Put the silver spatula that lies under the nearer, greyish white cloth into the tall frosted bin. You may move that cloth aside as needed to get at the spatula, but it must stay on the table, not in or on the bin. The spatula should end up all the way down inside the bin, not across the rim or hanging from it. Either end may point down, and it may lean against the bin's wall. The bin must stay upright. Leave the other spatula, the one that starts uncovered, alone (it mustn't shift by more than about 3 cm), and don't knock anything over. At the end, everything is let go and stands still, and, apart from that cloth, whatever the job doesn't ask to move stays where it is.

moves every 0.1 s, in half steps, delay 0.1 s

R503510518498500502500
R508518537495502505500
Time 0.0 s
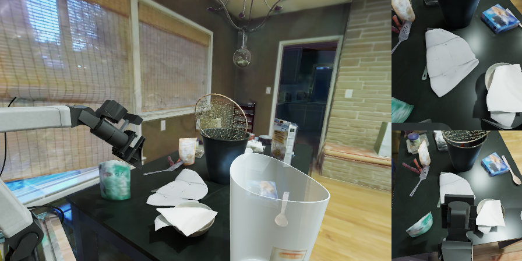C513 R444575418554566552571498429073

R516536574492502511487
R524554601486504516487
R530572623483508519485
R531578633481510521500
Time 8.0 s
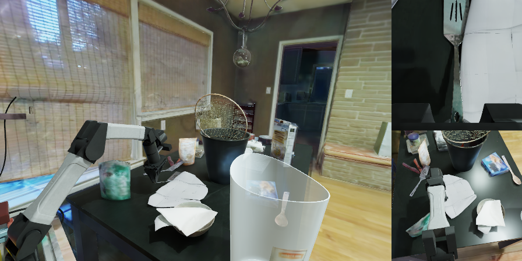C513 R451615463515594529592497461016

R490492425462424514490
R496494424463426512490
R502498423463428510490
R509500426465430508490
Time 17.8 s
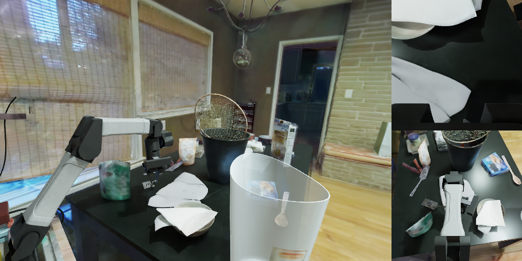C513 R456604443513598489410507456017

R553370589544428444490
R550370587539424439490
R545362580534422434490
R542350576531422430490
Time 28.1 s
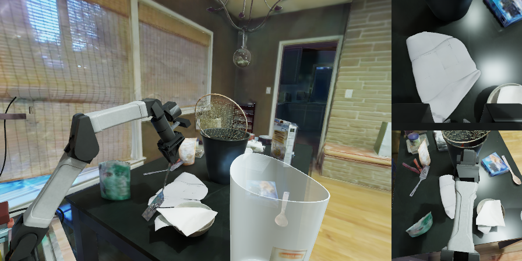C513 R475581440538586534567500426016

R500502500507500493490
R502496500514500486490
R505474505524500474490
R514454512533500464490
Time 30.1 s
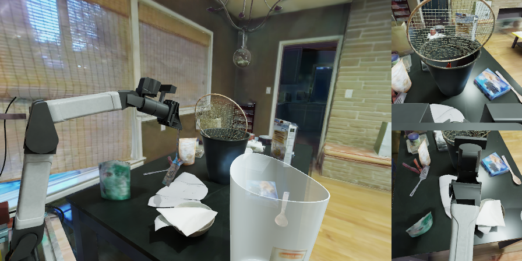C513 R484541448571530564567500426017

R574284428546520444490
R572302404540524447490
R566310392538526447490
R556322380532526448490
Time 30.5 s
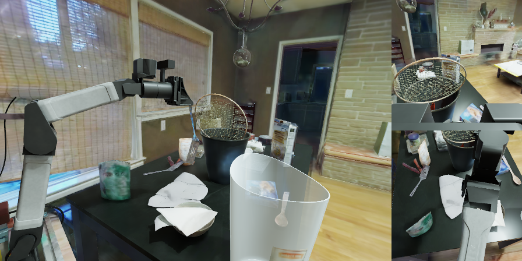C513 R496515437582501557557500418017

R548328371530528449490
R540338358527530451490
R531344349523530452490
R525362340517532455490
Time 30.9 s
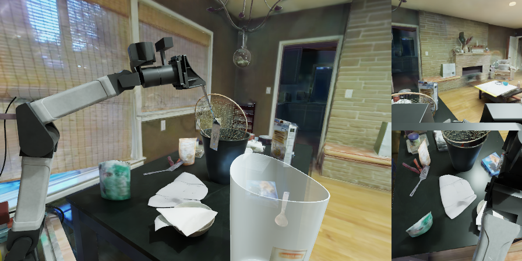C513 R506497416589479542543500410017

R520378333514534459490
R518404329509536466490
R515424326506536473490
R510438330504536477490
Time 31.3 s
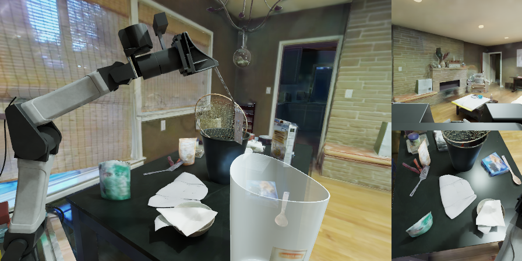C513 R513486387592467521522500403017

R504446335503534479490
R495448369501526482490
R489448403501520482490
R482448452499510482490
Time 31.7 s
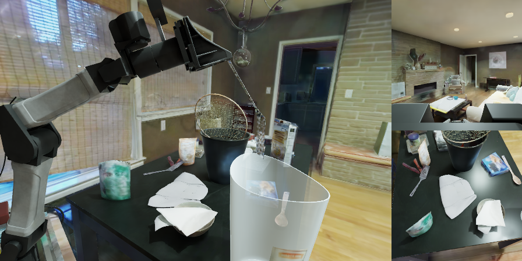C513 R517485360594466502502500400017

R479448483499502482490
R480450501499498482490
R480448503499498482490
R481450505499498482490
R480448503499498482490
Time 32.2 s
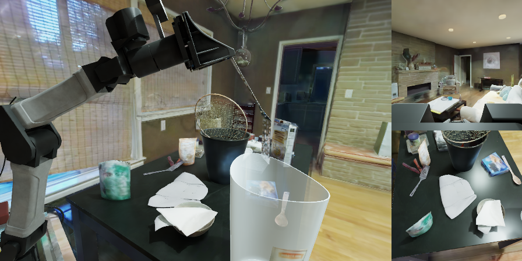C513 R517484356594465498498500400017

R480452503499498484490
R484464502500498488490
R492480503501498492490
hold
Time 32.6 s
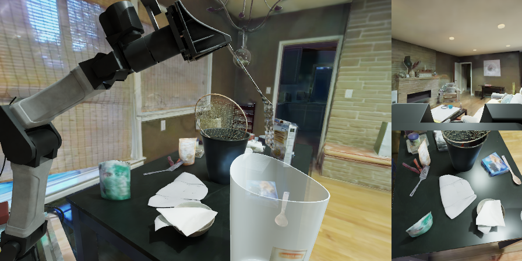C513 R515478356591458499499500400017

R504508499
R504510499
R504510499
R504510501
R504510501
R504510499
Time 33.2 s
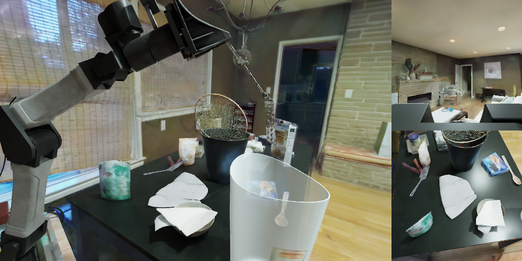C513 R515477356590457500499500400017

R502508498
R500504498
hold
R496496501
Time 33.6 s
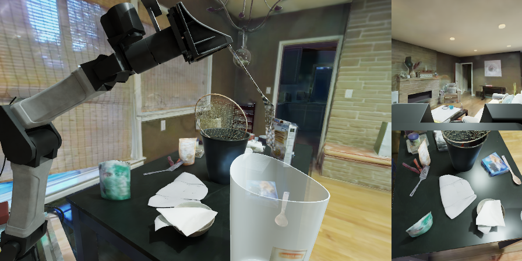C513 R516479356591458500500500400017

R496494501
R496496501
R496496499
R496496499
R496496501
R508510501499500504490
R522526499499500508490
R546556497501500516490
R568584497499500522490
R595618497499500531490
R611640497500500536490
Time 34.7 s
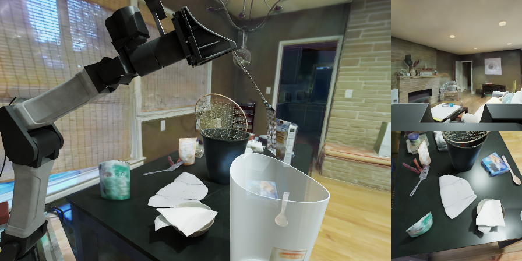C513 R519483356592461500500500400017

R611650495500500536490
R604646494499498535490
R590638494499498533490
R584630493498498529490
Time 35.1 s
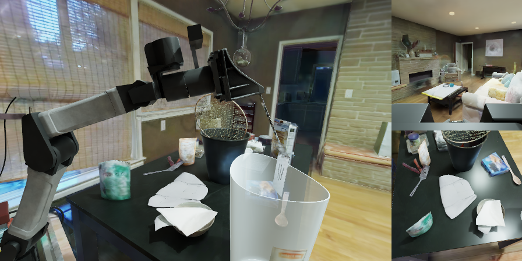C513 R536505356598479500500500400017

R576624492498500529490
R567622491498500527490
R555614491498500527490
R547608491498500525490
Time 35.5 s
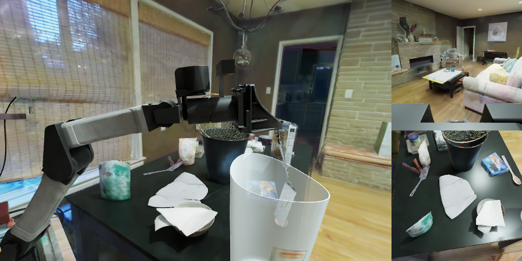C513 R547524356600492501501500400017

R539602490498502525490
R535600490498502525490
R529604491498502527490
R525608490498502527490
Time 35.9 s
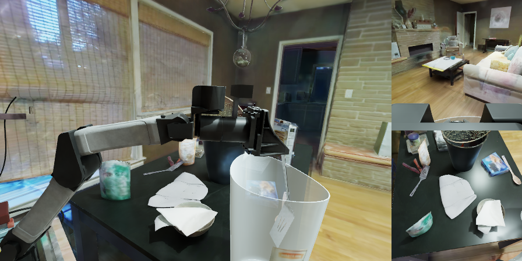C513 R552538356600503501501501400017

R519602491498502527490
R515596490498502527490
R513594490498502527490
R511592490498502527490
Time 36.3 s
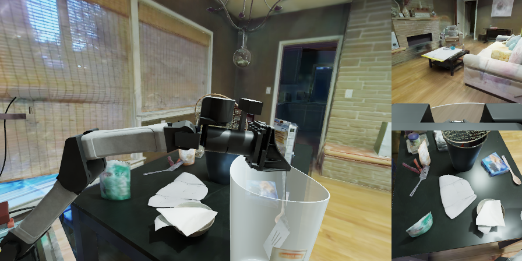C513 R554548356599512501501501400017

R509586491498502527490
R505580491498500525490
R502572489498500523490
R498568490497500521490
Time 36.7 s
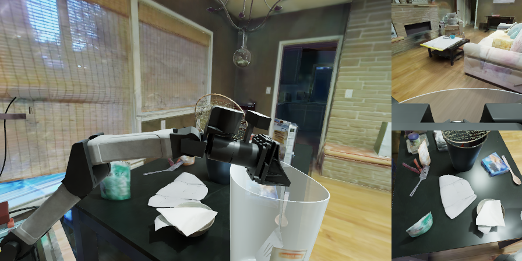C513 R555557356598522501501501400017

R500556490497500517490
R502546489496500515490
R502542489496500513490
R505540491498500511490
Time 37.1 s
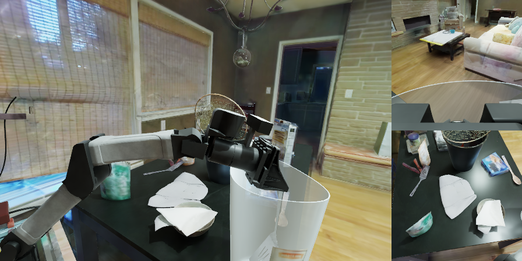C513 R554560356597526501501501400017

R503538491498500511520
R503536491497500509520
R503532491497500509519
R501528494499502508500
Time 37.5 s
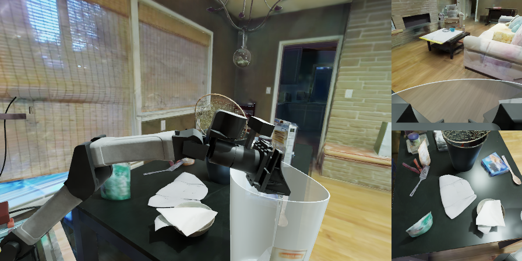C513 R555562356596527501501500400036

R501524496499500506500
R500518498
R498508500
R500484500501500494500
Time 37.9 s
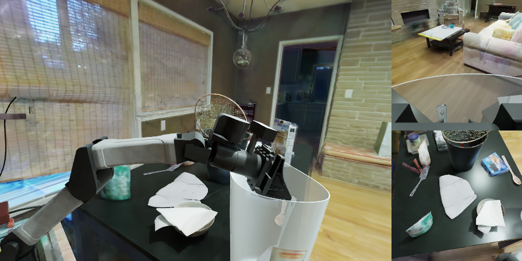C513 R555564355596529501501500400036

R500464502500500488500
R500438500501500480500
R498406500502500471500
R492380501501500465500
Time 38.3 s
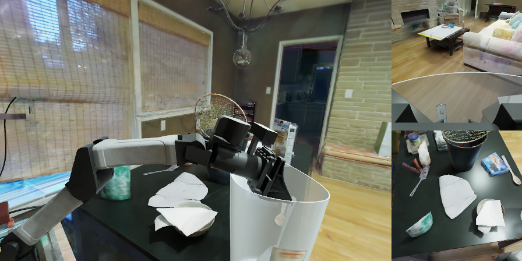C513 R555565355596529501501499400036

R486358502500500462500
R472326502501500455500
R460300502500500449500
R428298503501500453500
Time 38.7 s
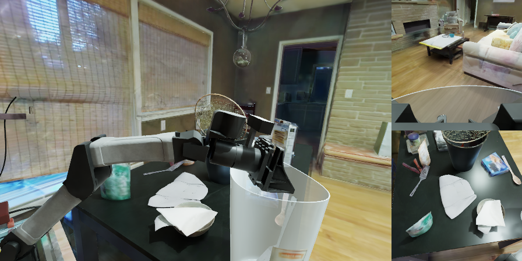C513 R556557355598520501501499400036

R399306504501500457500
R377334503503500467500
R371354502502500471500
R391384503502500475500
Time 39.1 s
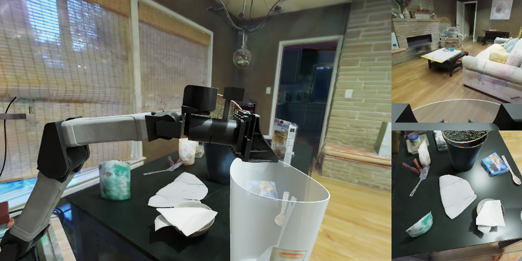C513 R542538355600509501501499400036

R413412502501500480500
R450440502502500486500
R472464502502500489500
R484476502503500491500
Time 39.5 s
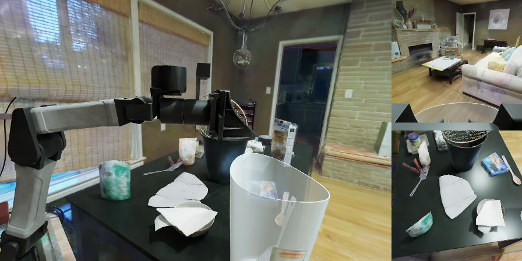C513 R531527355600502500500499400036

R486476502503500493500
R484470502503500491500
R484464502502500489500
R484466501502500489500
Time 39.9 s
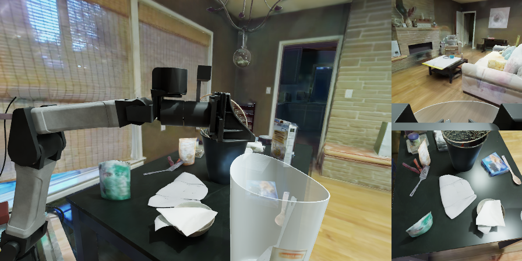C513 R531529355600503500500499400036

R486468502501500492500
R490474502501500494500
R496484501
R500496500
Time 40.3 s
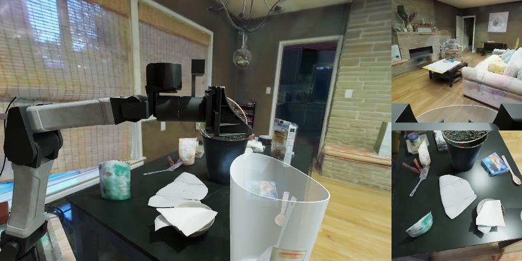C513 R529525355600499500500499400036

hold
hold
hold
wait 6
R502504500
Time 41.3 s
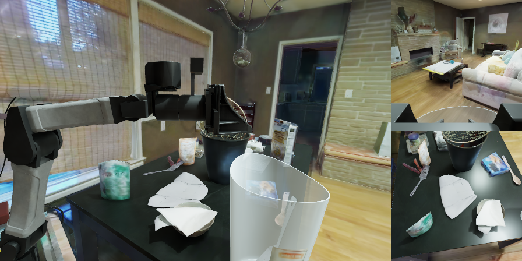C513 R529524355600498500500500400036

R502506500
R502508500
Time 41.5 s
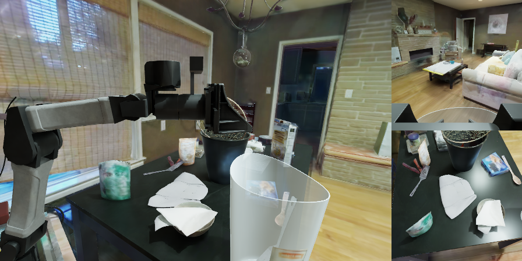C513 R529523355600498500500500400036

done
